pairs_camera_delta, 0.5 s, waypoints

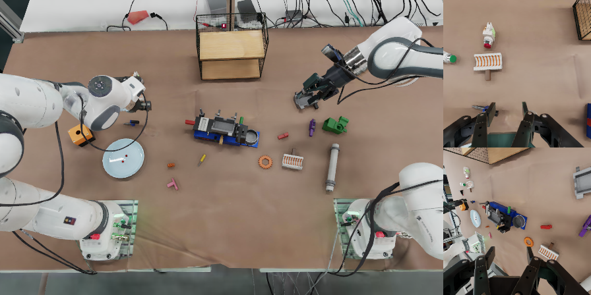R 306 -176 888, -59 44 68, 80 19 57, 60. L -352 -166 1066, 1 4 100, 100 -5 -1, 49. Camera 1055, -2 -33 -94

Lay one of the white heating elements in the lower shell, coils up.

R: position x=+11 y=+22 z=+4 rotation rx=-0.7 ry=-0.3 rz=-0.7 grip=-1 | L: position x=-59 y=-33 z=+32 rotation rx=-1.6 ry=-0.5 rz=-1.4 grip=+1
